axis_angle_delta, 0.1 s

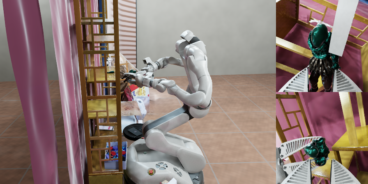R 382 -119 629, 80 58 -17, 52 -81 -28, 42. L 444 -77 634, 72 -70 -2, -28 -26 -92, 51. Camera 539 1724 1172, -10 -93 -34, -99 10 0

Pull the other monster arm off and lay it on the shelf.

right position: 0.4 0.3 0.2; rotation: 0.50 -0.86 0.13 0.4; gripper: 0.0
left position: 0.0 0.0 0.0; gripper: 1.0
